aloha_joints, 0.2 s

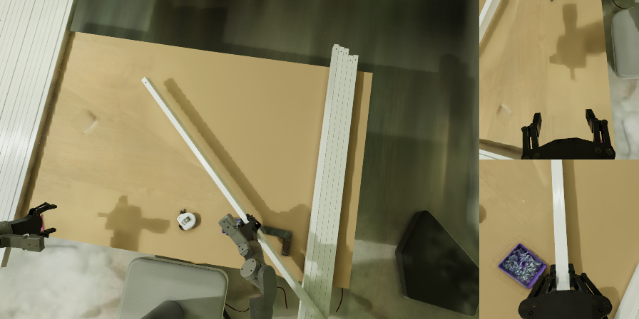R joints -9 40 -5 -110 -10 40 37, 447 -265 85, 63 22 -75, 67 -64 38, 18. L joints -23 109 53 -118 -28 -11 -32, 334 328 183, 38 -47 -80, -91 -3 -42, 71. Camera 360 -260 1466, 20 4 -98, 18 -98 0
[-0.405, 1.900, 0.923, -2.051, -0.481, -0.197, -0.553, 0.98, -0.156, 0.703, -0.091, -1.918, -0.183, 0.697, 0.646, 0.25]

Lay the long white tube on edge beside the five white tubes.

[-0.453, 1.889, 0.960, -2.051, -0.471, -0.189, -0.569, 1.00, -0.160, 0.715, -0.040, -1.889, -0.152, 0.704, 0.668, 0.00]
